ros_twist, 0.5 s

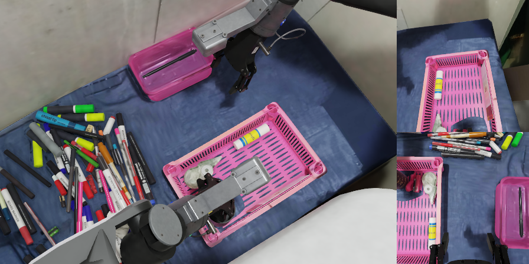R 427 -207 178, 2 42 -91, 100 -4 1, 62. L 236 -88 133, 11 -62 -78, -99 1 -15, 7. Camera 124 51 900, 30 -19 -94, -54 -84 0

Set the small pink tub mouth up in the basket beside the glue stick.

right_twist: {linear: {x: 0.000, y: 0.000, z: 0.000}, angular: {x: 0.00, y: 0.00, z: 0.00}}
right_gripper: {position: 0.062}
left_twist: {linear: {x: 0.047, y: 0.106, z: 0.013}, angular: {x: 0.00, y: 0.00, z: 0.00}}
left_gripper: {position: 0.006}
